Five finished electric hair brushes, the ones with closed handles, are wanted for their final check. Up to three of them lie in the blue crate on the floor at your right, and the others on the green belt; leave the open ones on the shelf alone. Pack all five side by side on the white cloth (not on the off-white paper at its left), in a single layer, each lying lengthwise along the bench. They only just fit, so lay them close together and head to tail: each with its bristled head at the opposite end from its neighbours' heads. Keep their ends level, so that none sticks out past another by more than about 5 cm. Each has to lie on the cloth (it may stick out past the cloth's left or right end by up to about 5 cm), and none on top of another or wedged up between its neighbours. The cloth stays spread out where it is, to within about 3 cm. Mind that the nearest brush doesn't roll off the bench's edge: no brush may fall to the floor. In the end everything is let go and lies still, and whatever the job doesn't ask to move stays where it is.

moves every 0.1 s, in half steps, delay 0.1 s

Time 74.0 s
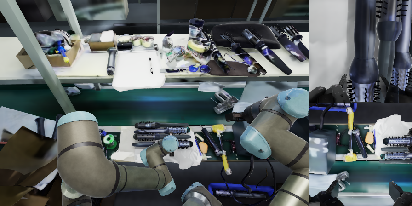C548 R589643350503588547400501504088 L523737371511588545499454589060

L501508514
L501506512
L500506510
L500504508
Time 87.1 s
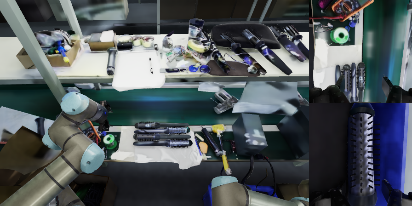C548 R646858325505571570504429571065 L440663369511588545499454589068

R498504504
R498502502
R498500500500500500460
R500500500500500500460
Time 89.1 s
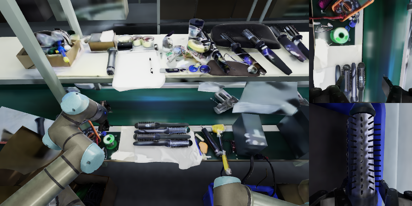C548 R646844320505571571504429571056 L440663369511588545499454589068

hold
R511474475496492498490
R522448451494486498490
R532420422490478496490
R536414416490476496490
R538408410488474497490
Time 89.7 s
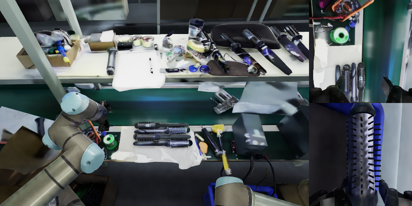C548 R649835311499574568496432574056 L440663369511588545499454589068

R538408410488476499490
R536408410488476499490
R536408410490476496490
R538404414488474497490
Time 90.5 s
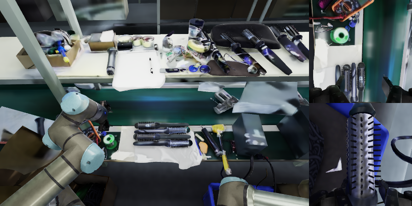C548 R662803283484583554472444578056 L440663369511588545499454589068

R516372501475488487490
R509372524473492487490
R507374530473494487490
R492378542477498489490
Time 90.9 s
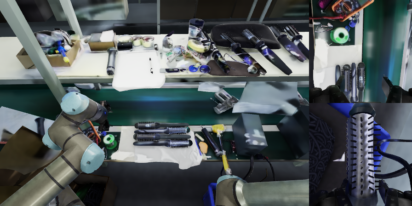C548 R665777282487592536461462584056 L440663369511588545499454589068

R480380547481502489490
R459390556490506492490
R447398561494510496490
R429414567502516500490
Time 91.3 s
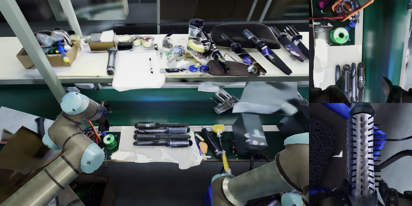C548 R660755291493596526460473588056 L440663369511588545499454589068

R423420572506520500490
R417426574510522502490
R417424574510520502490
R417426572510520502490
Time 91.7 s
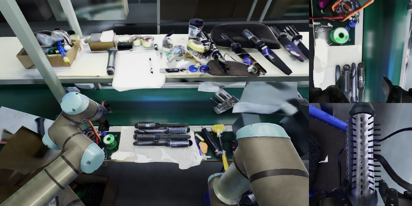C548 R646741304496595531471470591056 L440663369511588545499454589068

R417426572510520502490
R417426572510522502490
R415426572510520502490
R415426572510520502490
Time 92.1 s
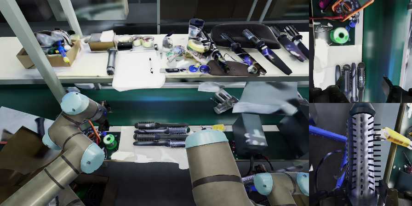C548 R631727317499593537483464592056 L440663369511588545499454589068

R415426572510520502490
R417426574510522502490
R417424574510520500490
R417424574510520502490
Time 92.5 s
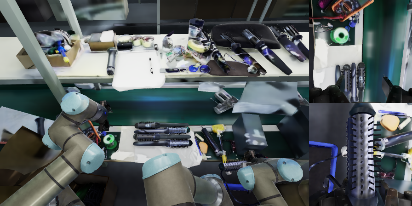C548 R616714330504591542496458591056 L440663369511588545499454589068

R417424572510520502490
R419424572510522502490
R417424572510520500490
R417424572512520499490
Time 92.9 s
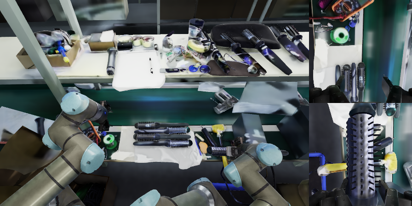C548 R601700344509588547508452588056 L440663369511588545499454589068

R417426572510520502490
R425432566510520502490
R433438561508518502490
R462464536506510502490
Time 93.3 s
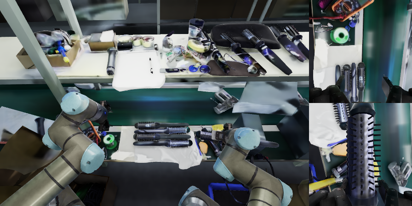C548 R586688356515585551518447583056 L440663369511588545499454589068

R485484517
hold
hold
hold
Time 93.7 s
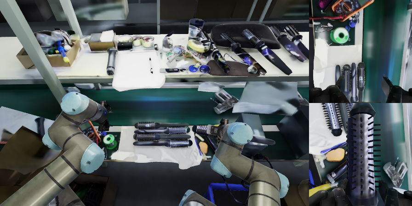C548 R583684359516584552521445581056 L440663369511588545499454589068

R494504504
R479514515498498500490
R453530532498496500490
R426548548498492502490
R397562557500490504490
R368578556500488504490
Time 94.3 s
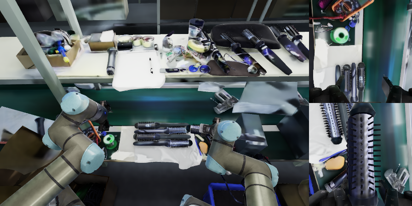C548 R574690365513584552519446582056 L440663369511588545499454589068

R340592548502488504490
R317602531502486504490
R302608509504486504490
R297610483504486504490
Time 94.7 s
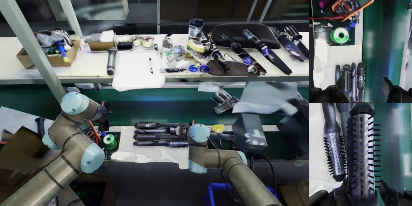C548 R544707373507584554513446583056 L440663369511588545499454589068

R304608459506486504490
R321600440506488506490
R345588429506488506490
R374574428504490506490
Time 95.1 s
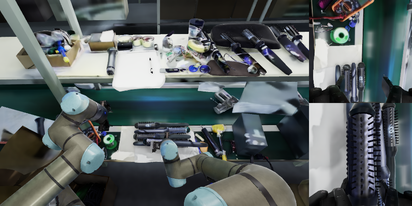C548 R510725366500582557508443582056 L440663369511588545499454589068

R407556438502492504490
R446536460
R477516483
R494502498
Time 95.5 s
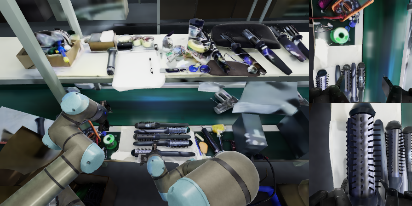C548 R494735356496581558506442581056 L440663369511588545499454589068

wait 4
R500502508
R501506514502500502490
R501508522
R499508520
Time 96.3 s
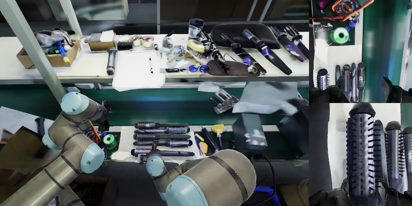C548 R494735357495581559506442581056 L440663369511588545499454589068

R499506516
R501506514
R501506514
R501506516
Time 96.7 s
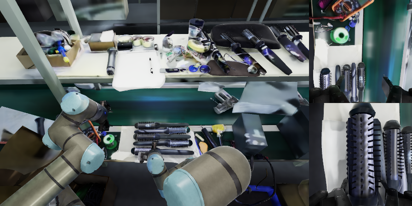C548 R494737360495580559506441581056 L440663369511588545499454589068

R499506514
R501504512
R500504510
R500504510
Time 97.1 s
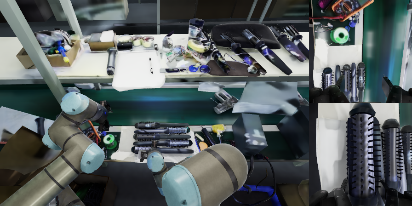C548 R494737362495580559506441581056 L440663369511588545499454589068

R500504510
R500506506
R500508502
R500508500
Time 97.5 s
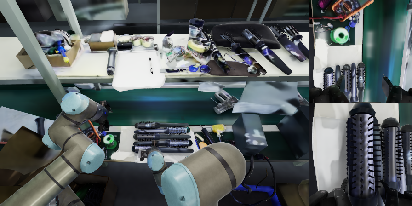C548 R494738364495580559506441581056 L440663369511588545499454589068

R500506500
R500506500
R500506500
R500506500
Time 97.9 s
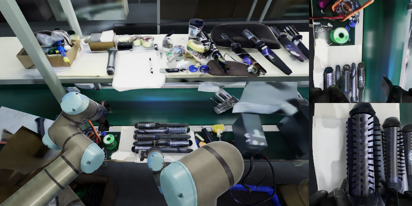C548 R494739364495580559506441581056 L440663369511588545499454589068

R500506500
R500508500
R500508500
R500506500
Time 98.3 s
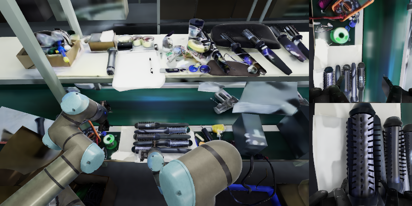C548 R494740364495580559506441581056 L440663369511588545499454589068

R500506500
R500506500
R500508498
R500506498
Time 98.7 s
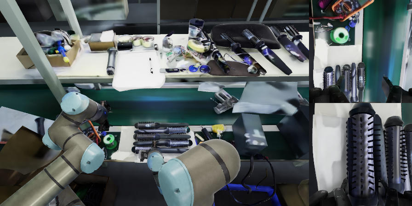C548 R494741364495580559507441580056 L440663369511588545499454589068

R500506498
R500504498
R500504498
R500504498
R500504498
R500504498
R500504498
R500504498500498500514
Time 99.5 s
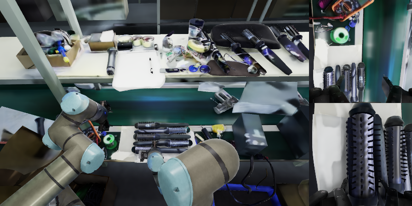C548 R494741364495580560507441580056 L440663369511588545499454589068

R500504498500498500508
R500504498500498500508
R502504498500500500505
hold
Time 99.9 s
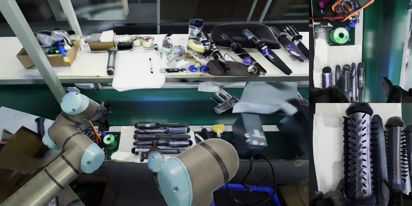C548 R494741364494580560506440580065 L440663369511588545499454589068

hold
hold
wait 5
R503474480
R504450462
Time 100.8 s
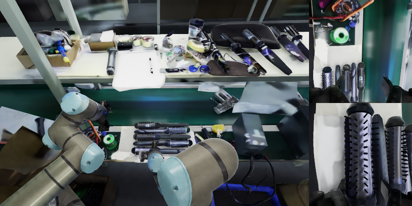C548 R494741364494580560506440580063 L440663369511588545499454589068

R520420449
R536414454
R562408461
R575408468
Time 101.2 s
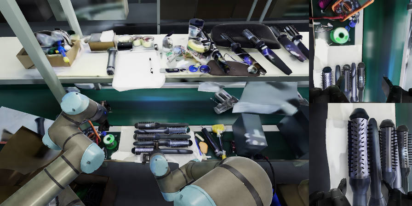C548 R498728355495580559506441580064 L440663369511588545499454589068

R585408472
R585408472
R585410470
R585408470
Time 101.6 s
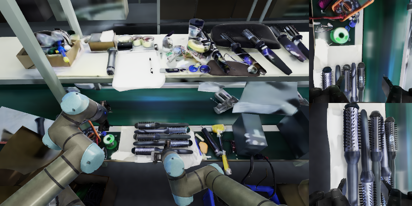C548 R513712350495580559506441580064 L440663369511588545499454589068

R585408470
R587408472
R579416474
R571424479
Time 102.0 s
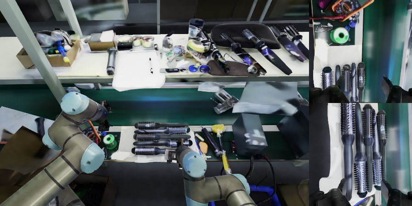C548 R529697344495580559506441581064 L440663369511588545499454589068

R539454488
R516478495
R498496500
R500496502
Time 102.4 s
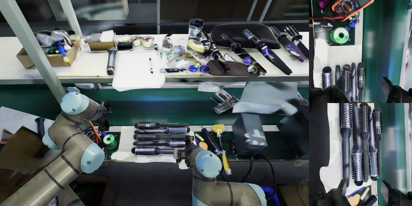C548 R536689342494580559506441580064 L440663369511588545499454589068

R500496502
R500496502
hold
hold
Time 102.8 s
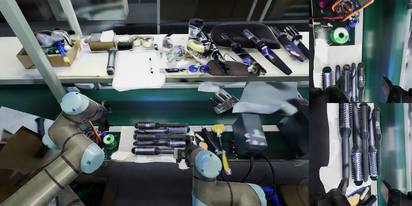C548 R536689342494580560506441580064 L440663369511588545499454589068

hold
hold
hold
hold
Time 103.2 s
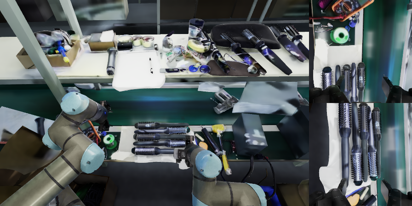C548 R536689342494580560506440580064 L440663369511588545499454589068

hold
hold
hold
hold
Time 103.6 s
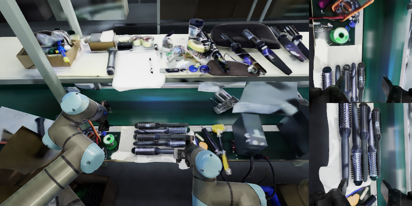C548 R536689342494580560506440580064 L440663369511588545499454589068

done
